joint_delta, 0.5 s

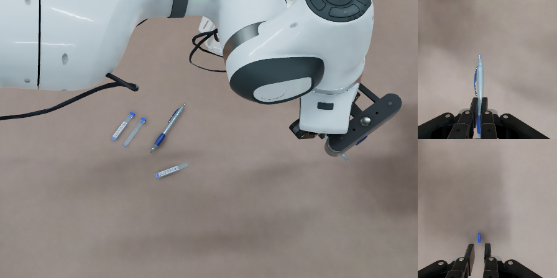R joints 34 12 -31 -148 17 156 -106, 439 -538 36, 0 -1 -100, 100 4 0, 17. L joints -40 62 -43 -63 40 123 66, 346 -216 117, 4 -20 -98, -55 82 -19, 8. Camera 0 -3 799, 43 -1 -90, 0 -100 1

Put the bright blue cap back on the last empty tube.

R500500500500500500500499 L445571532579546524567497
